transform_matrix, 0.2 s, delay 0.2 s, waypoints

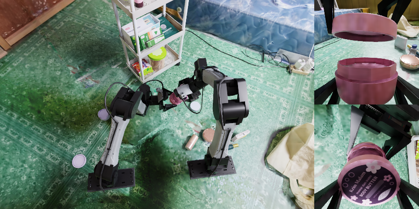R 387 -162 222, 16 46 -87, 86 36 35, 77. L 393 -119 162, -1 -99 -10, -99 2 -10, 73. Camera -114 14 1070, 47 -3 -88, -11 -99 -2
right matrix: -0.476 0.865 0.162 0.387 0.810 0.360 0.462 -0.162 0.342 0.351 -0.872 0.222; gripper: 0.077
left matrix: -0.104 -0.995 -0.014 0.393 -0.100 0.024 -0.995 -0.119 0.990 -0.102 -0.102 0.162; gripper: 0.073

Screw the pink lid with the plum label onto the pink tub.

right matrix: -0.489 0.865 0.111 0.382 0.793 0.387 0.471 -0.150 0.365 0.318 -0.875 0.210; gripper: 0.036
left matrix: -0.107 -0.994 -0.011 0.393 -0.100 0.022 -0.995 -0.119 0.989 -0.106 -0.102 0.162; gripper: 0.032
